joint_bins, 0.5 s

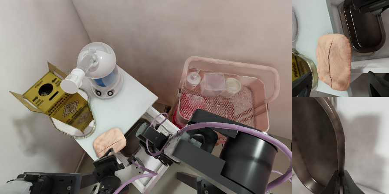R joints 59 122 35 21 -5 98, 161 -16 111, 13 41 -90, -60 -70 -40, 3. L joints -95 98 49 -52 -42 -36, 91 75 267, 67 7 -73, -65 -42 -64, 66. Camera 83 -38 812, 40 3 -92, 3 -100 -2

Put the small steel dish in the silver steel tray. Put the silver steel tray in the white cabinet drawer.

127 144 139 137 128 126 0 128 128 128 128 129 128 189
